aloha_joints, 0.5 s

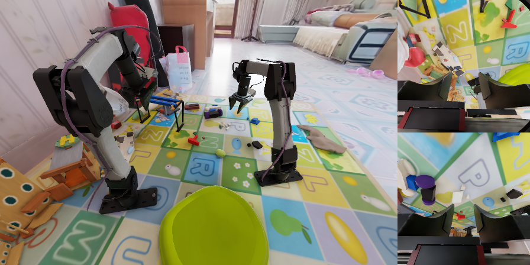R joints 4 124 116 -80 0 63, 408 -251 113, 3 0 -100, -86 -51 -3, 52. L joints -11 90 105 -86 4 22, 282 253 256, 30 -13 -95, -55 -83 -6, 72. Camera -300 100 550, 76 -14 -63, -17 -98 0
[-0.199, 1.568, 1.828, -1.505, 0.068, 0.384, 0.83, 0.069, 2.169, 2.023, -1.397, -0.001, 1.101, 0.60]

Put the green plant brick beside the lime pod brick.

[-0.545, 1.866, 1.926, -1.481, 0.023, 0.851, 0.60, -0.081, 1.692, 1.894, -1.479, -0.085, 0.245, 1.00]
